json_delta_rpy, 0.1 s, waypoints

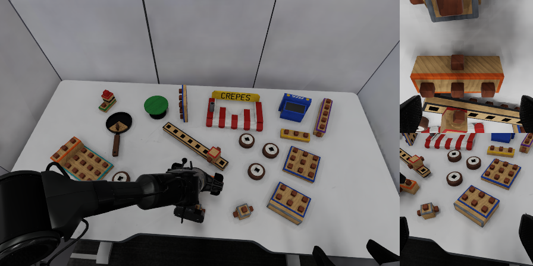R 103 -263 227, 82 21 -53, 19 -98 -10, 99. L 294 17 68, 49 -8 -87, 19 98 1, 88. Camera 20 -8 695, 56 4 -83, 7 -100 0

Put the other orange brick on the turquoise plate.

{"right": {"position": {"x": 0.1, "y": 0.0, "z": 0.1}}, "left": {"position": {"x": 1.1, "y": -8.8, "z": -0.8}, "rotation": {"roll": -0.9, "pitch": -0.5, "yaw": -1.2}, "grip": 0.89}}
